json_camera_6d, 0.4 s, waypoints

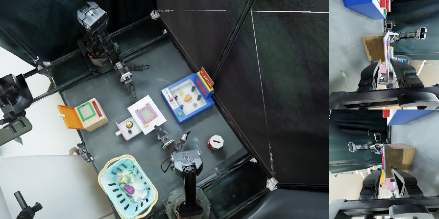R -42 93 1128, -52 -81 26, -1 31 95, 25. L -155 -70 1166, 52 85 -5, 11 -12 -99, 29. Camera 1193, 0 -30 -95
{"right": {"position": [-0.042, 0.093, 1.128], "rotation": [0.856, -0.489, 0.166, -0.006, 0.311, 0.950], "gripper": 0.025}, "left": {"position": [-0.155, -0.070, 1.166], "rotation": [0.846, -0.508, 0.160, 0.113, -0.122, -0.986], "gripper": 0.029}}

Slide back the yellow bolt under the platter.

{"right": {"position": [-0.047, 0.095, 1.124], "rotation": [0.848, -0.504, 0.164, -0.009, 0.296, 0.955], "gripper": 0.026}, "left": {"position": [-0.155, -0.070, 1.166], "rotation": [0.846, -0.508, 0.160, 0.113, -0.122, -0.986], "gripper": 0.030}}
